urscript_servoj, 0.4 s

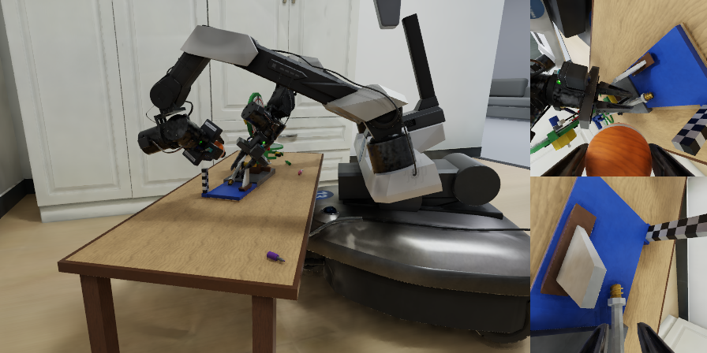R joints 55 148 -100 -4 -41 -71, 375 79 359, 64 8 -77, 73 25 63, 26. L joints 1 139 -107 58 -65 -131, 401 195 440, -10 -91 -41, 53 31 -79, 50. Camera 76 1048 600, 21 -95 -25, -98 -21 0
servoj([0.9618, 2.5795, -1.7505, -0.0752, -0.7226, -1.2312]) # right
rq_move(184) # right
servoj([0.0172, 2.4239, -1.8682, 1.0135, -1.1388, -2.2799]) # left
rq_move(121) # left

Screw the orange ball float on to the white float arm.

servoj([0.9445, 2.6356, -1.8253, -0.0524, -0.7114, -1.2410]) # right
rq_move(185) # right
rq_move(233) # left
